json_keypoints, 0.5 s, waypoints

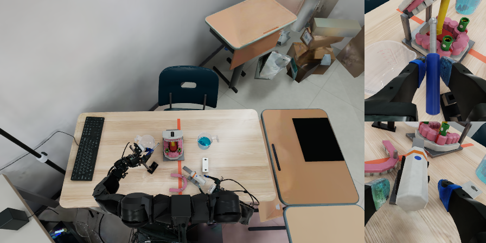R 200 -119 56, 66 74 -14, 74 -62 26, 55. L 352 156 125, 58 -70 -41, -77 -64 1, 16. Camera -113 7 1295, 49 -2 -87, -2 -100 1
{"right": {"points": [121.0, -207.9, 73.6, 172.2, -96.3, 46.5, 228.1, -142.5, 66.0]}, "left": {"points": [282.5, 240.1, 174.5, 338.3, 144.2, 125.4, 365.9, 167.0, 125.2]}}

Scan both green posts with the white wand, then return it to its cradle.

{"right": {"points": [122.4, -207.2, 73.2, 194.3, -113.0, 52.2, 209.2, -125.3, 57.4]}, "left": {"points": [282.0, 241.2, 172.8, 343.8, 150.3, 123.6, 359.2, 163.1, 123.5]}}
